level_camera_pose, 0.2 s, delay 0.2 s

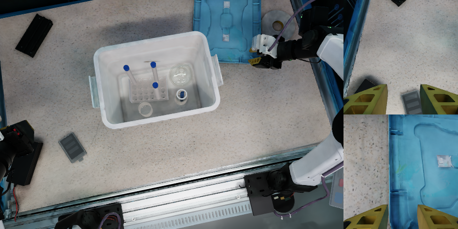R 274 699 307, -65 74 18, 9 -16 98, 25. L -382 543 49, -23 75 62, 94 0 35, 30. Camera 761, 0 99 15, 100 0 0
R569675327435574518509484598025 L405636262477575562594500535030

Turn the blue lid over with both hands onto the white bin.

R565675323431571512507490599025 L406633261479575563594499533030
